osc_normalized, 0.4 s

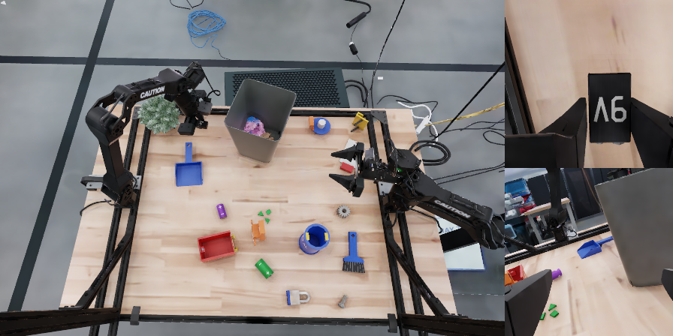R 73 -226 173, 19 98 -8, 94 -21 -25, 80. L 285 222 60, -4 -25 -97, -98 19 0, 26. Camera -312 22 1031, 40 0 -92, 2 -100 0

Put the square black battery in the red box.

[0.000, 0.000, 0.000, 0.000, 0.000, 0.000, -1.00, -0.066, -0.024, 0.020, 0.000, -0.001, -0.038, 1.00]
